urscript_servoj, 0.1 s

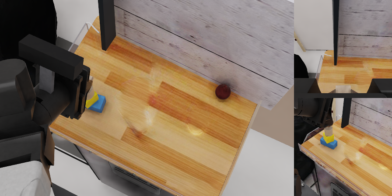R joints 39 53 25 -7 33 20, 257 105 112, 88 1 -48, 1 -100 1, 26. Camera 56 -129 791, 31 16 -94, 44 -90 0
servoj([0.6809, 0.9232, 0.4370, -0.1229, 0.5777, 0.3565])
rq_move(167)

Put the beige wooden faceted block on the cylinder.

servoj([0.6828, 0.9373, 0.4097, -0.0946, 0.5817, 0.3605])
rq_move(217)
